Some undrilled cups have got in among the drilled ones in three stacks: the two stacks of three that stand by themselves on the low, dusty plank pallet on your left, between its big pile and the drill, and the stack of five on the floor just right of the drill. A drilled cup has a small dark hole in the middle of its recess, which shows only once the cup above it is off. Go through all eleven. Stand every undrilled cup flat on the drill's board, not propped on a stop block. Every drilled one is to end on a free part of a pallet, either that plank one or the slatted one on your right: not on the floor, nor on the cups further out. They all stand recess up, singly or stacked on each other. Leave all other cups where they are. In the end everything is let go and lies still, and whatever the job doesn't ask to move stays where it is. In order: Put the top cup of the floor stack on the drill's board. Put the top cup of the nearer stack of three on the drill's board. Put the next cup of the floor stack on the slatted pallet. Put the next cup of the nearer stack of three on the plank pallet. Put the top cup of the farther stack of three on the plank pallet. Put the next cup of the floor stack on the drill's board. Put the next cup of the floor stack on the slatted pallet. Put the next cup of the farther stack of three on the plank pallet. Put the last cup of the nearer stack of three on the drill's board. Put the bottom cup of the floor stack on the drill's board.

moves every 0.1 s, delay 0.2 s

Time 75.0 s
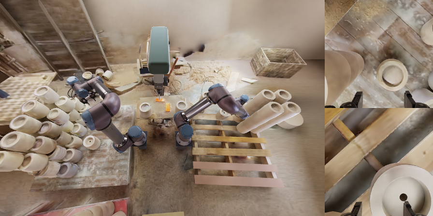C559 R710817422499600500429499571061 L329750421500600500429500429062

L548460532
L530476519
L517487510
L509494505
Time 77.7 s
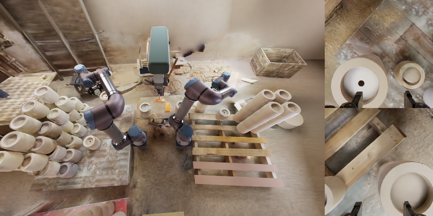C559 R653774457499600500429500571061 L345737432500600500429500429062

R498499501
hold
hold
hold
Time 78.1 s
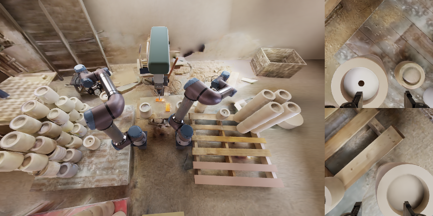C559 R652773457499600500429500571061 L345737432500600500429500429062

hold
R501503499500499500484 L499505500500500500484
R500506498500499499484 L498510499500500500484
R499509498500499499484 L497516499500500500484
R499511497 L496520499
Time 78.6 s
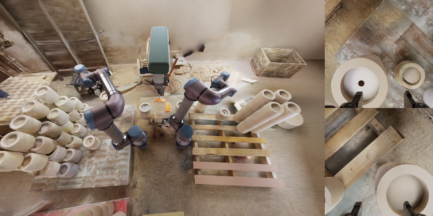C559 R651773457499600500429499571054 L345738432500600500429500429059

R499512497 L496522498500500500491
R499513497 L496523498
R499513498 L497524499
R499514498 L498524499
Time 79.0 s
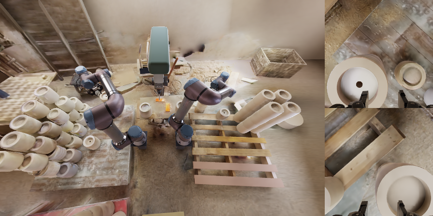C559 R651775457500600500429500570045 L344742432500600500429500429046

R499514498 L498524499
R499514498 L499524499
R499514499 L499524499
R500514499 L499524499
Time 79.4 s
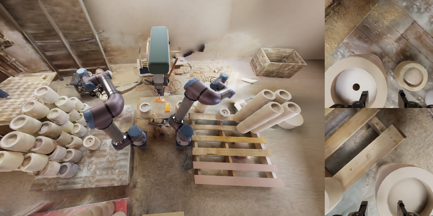C559 R651778457500600500429500570045 L344747432500600500429500429046

R500514499 L500522499
R500514499 L500519499
R500514499 L500516499
R500514499 L500513500
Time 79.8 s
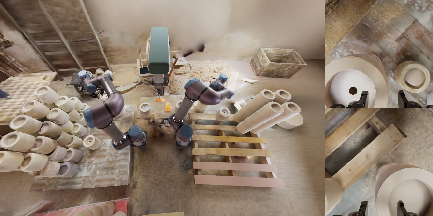C559 R651782456500600500429500570045 L344753432500600500429500429046

R500514499 L500511500
R500515500 L500509500
R501514500 L500507500500500500460
R501513500 L500505500500500500460
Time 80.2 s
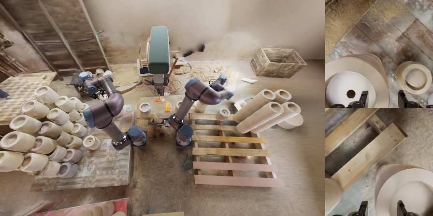C559 R651784456500600500429500570045 L344756432500600500429500429046

R500512499 L500503500500500500460
R500510499 L500502499
R500508499499500501460 L500501499500500500463
R500506499499500501460 L500500499500500500476
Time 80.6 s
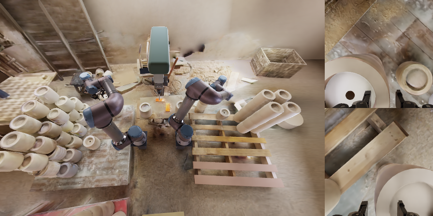C559 R651787456500600500429500570045 L344757432500600500429500429025

R500504499500500500460 L500498499500500500476
R501503500 L500497499500500500476
R501501500500500500469 L500494499
R501500500500500500475 L500491498
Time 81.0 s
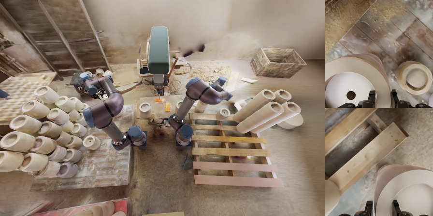C559 R651788456500600500429500570024 L343757432500600500429500429025

R500499500500500500475 L500485498
R500498500500500500475 L499479497
R499492500 L499475497
R498486500 L499474496
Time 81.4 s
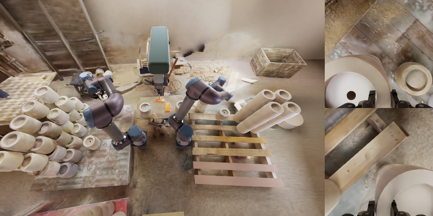C559 R651788456500600500429500570024 L344755431500600499429500429025

R497480500 L499473495
R496475500 L499473494
R494473501 L499473493
R493473501 L499472493
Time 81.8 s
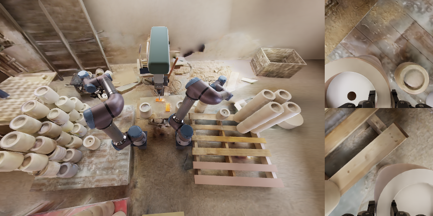C559 R650786456499600500429500570024 L344750430500600499429500429025

R492473501 L499472492
R492473501 L499472492
R491473500 L499473492
R490473500 L499473492
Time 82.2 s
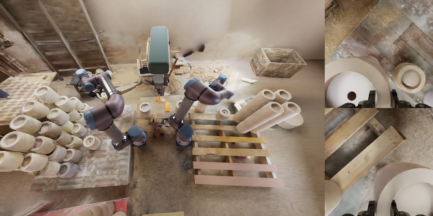C559 R648780456499600500429500570024 L344744428500600499429500429025

R489474500 L499473492
R489474500 L499473492
R492480501 L499479493
R494485501 L499484495
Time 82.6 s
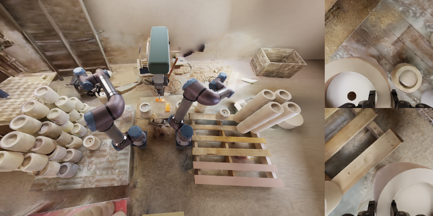C559 R646775456499600500429500570024 L343738427500600499429500429025

R497490501 L499489497
R499493501 L499493499
R500494501 L500495499
R500495501 L500496500
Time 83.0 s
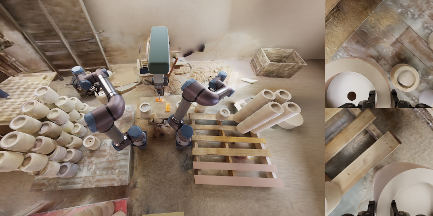C559 R644772456499600500429500570024 L343735426500600499429500429025

R500496501 L500496500
R500497501 L500497500
hold
hold
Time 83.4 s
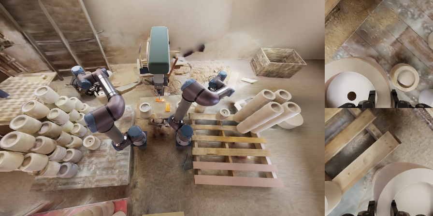C559 R644771456500600500429500570024 L343735425500600500429500429025

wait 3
L495506493
L483520474
L467540444
L454563408
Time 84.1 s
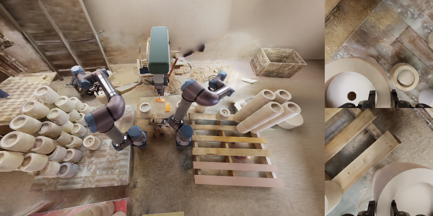C559 R644770456500600500429500570024 L342736423500600500429500429025

L461556417
L460571388
L473554414
L477569384
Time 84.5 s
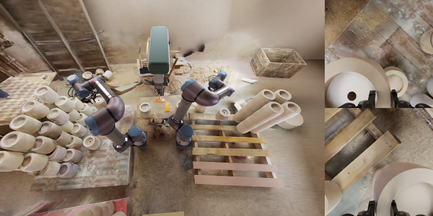C559 R644770456500600500429500570024 L332748406500600500429500429025

L485553409
L493568379
L498552406
L510564382
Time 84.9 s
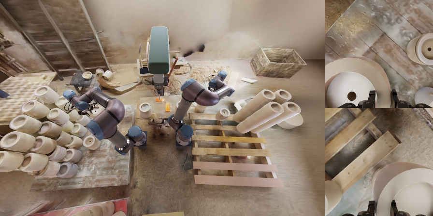C559 R645771456500600500429500570024 L326762381500600500429500429025

L511549410
L524557392
L535559388
L531548410
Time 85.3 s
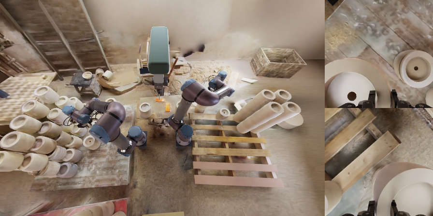C559 R644771456500600500429500570024 L327776356500600500429500429025

L536545416
L531534437
L523524456
L516515473
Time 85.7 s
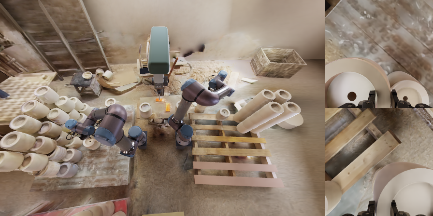C559 R644771456500600500429500570024 L336788332500600500429500429025

L509508485
L505504493
L503502497
L502501499
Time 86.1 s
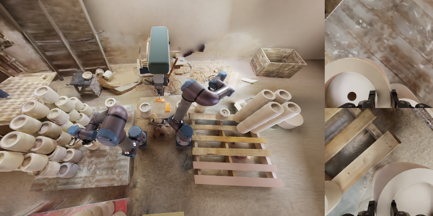C559 R644771456500600500429500570024 L338791327500600500429500429025

hold
hold
hold
R488499503
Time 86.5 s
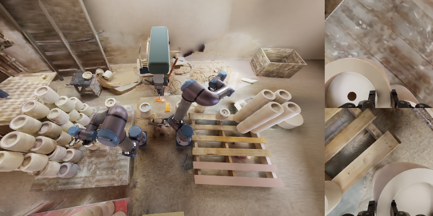C559 R644771456500600500429500570024 L339791327500600500429500429025

R457498510
R412495517
R364493518
R381494514
R355495506
R392497501
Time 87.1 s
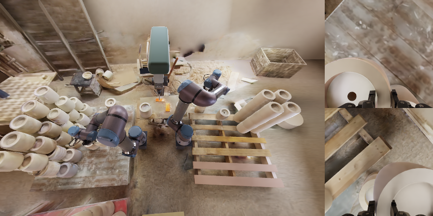C559 R623770460500600500429500570024 L339791327500600500429500429025

R372498490
R363499479
R389500480
R393501474
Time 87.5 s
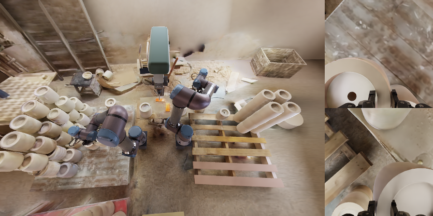C559 R593769460500600500429500570024 L339791327500600500429500429025

R418501476
R442501482
R464501488
R480500494
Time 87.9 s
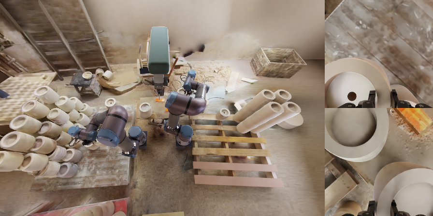C559 R569770455500600500429500570024 L339791327500600500429500429025

R490500497
R495499499
R497499500
hold
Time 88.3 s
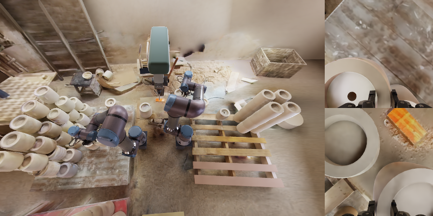C559 R564770453500600500429500570024 L339791327500600500429500429025

hold
hold
hold
hold
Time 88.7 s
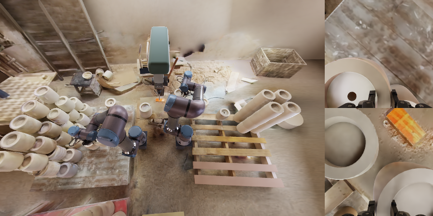C559 R564770453500600500429500570024 L339791327500600500429500429025

R501501501 L501506499
R501501502 L502512498
R502501503 L503517498
R502501504 L504521498
R502502504 L504522498
R502502504 L504523498
R501502504 L504524498
